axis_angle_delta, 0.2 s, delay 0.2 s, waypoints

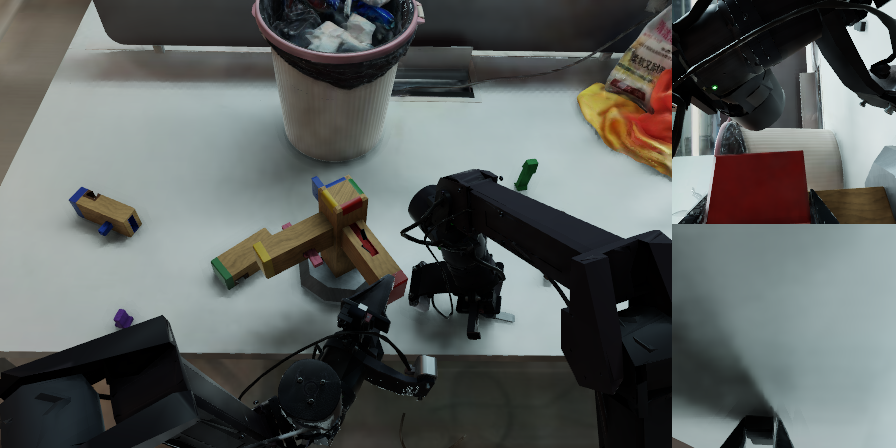R 361 -214 15, -9 -44 -89, 98 -20 0, 12. L 313 -41 135, 90 -43 0, 0 0 -100, 44. Camera -2 12 716, 58 2 -81, 6 -100 2

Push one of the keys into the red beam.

right position: -0.1 1.0 3.0; rotation: 0.69 -0.26 -0.68 0.9; gripper: 0.0
left position: -0.2 0.8 0.0; rotation: 0.02 -0.02 -1.00 4.1; gripper: 3.0
